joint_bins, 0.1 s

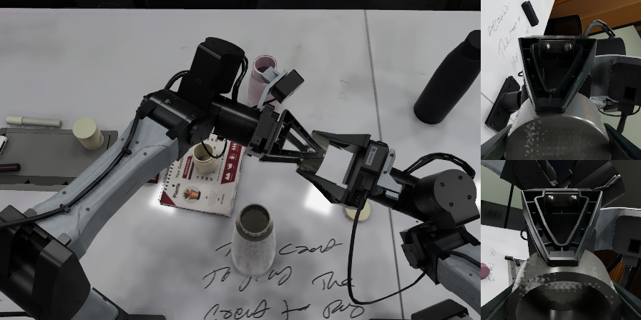R joints 22 60 24 50 -47 -6, 236 -60 308, 33 93 17, 88 -37 28, 59. L joints -33 94 81 -28 72 -35, 237 -53 312, -32 -93 -20, -32 -9 94, 59. Camera -47 33 900, 42 2 -91, 2 -100 -1

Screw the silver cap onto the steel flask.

128 128 128 128 128 128 206 128 128 128 128 128 128 46
